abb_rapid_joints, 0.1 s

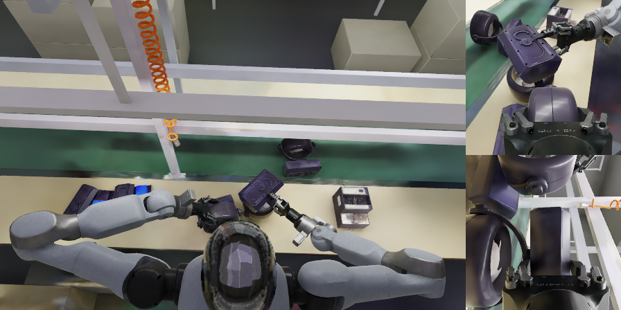R joints -20 13 -72 112 -38 -1 40, 403 -133 194, 65 76 -6, 4 4 100, 63. L joints 134 14 -74 -135 -74 25 11, 307 49 226, 19 -69 -69, -94 -32 6, 78. Camera -86 19 1341, 51 0 -86, 3 -100 2
T_ROB_R: MoveAbsJ [-20.1,13.4,-71.9,112.1,-37.6,-1.5,39.6], vmax, fine, tool0;
T_ROB_R: g_MoveTo 62.8;
T_ROB_L: MoveAbsJ [134.1,14.4,-74.5,-135.1,-73.6,25.3,11.3], vmax, fine, tool0;
T_ROB_L: g_MoveTo 78.5;

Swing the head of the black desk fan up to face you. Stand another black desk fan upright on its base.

T_ROB_R: MoveAbsJ [-18.0,11.6,-70.9,115.4,-35.7,-1.6,32.5], vmax, fine, tool0;
T_ROB_R: g_MoveTo 22.5;
T_ROB_L: MoveAbsJ [132.7,13.1,-74.6,-135.5,-70.6,25.9,12.6], vmax, fine, tool0;
T_ROB_L: g_MoveTo 37.2;
